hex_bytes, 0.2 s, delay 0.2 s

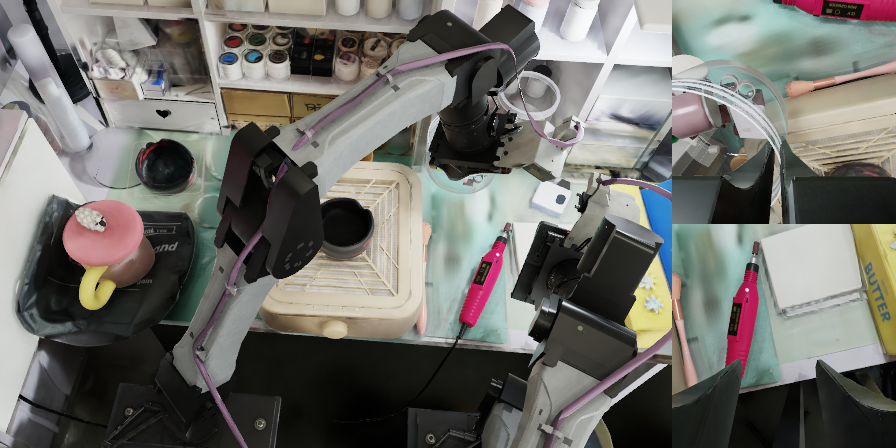R 274 709 359, 19 63 75, 95 8 -30, 55. L 167 678 502, 36 93 0, -36 15 -92, 4. Camera 863, 0 85 53, 100 0 0

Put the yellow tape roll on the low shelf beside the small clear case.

8107FD7FE8008008005B77C181A9AA822801804FFF
